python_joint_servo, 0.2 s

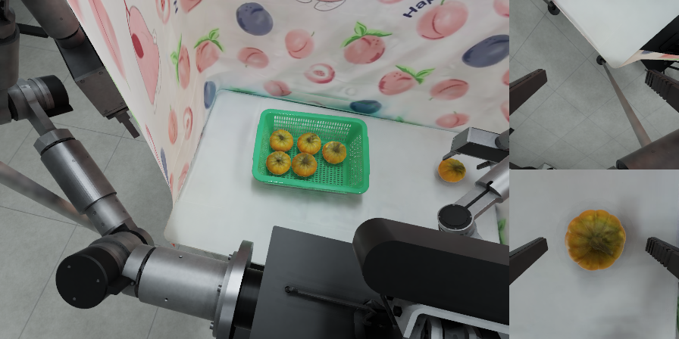R joints 157 -113 -38 -76 -55 99 -33, 535 -380 89, 21 -6 -98, -11 -99 3, 92. L joints -31 43 -37 -92 -130 142 -29, 263 469 421, 0 -4 -100, -69 -72 2, 92. Camera -19 142 890, 43 10 -90, 23 -97 0
right.servo_j([2.733, -1.965, -0.663, -1.320, -0.958, 1.720, -0.571])
right.gripper.move(0.092)
left.servo_j([-0.538, 0.742, -0.651, -1.597, -2.266, 2.483, -0.508])
left.gripper.move(0.092)

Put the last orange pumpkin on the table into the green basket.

right.servo_j([2.699, -1.946, -0.682, -1.306, -0.914, 1.708, -0.561])
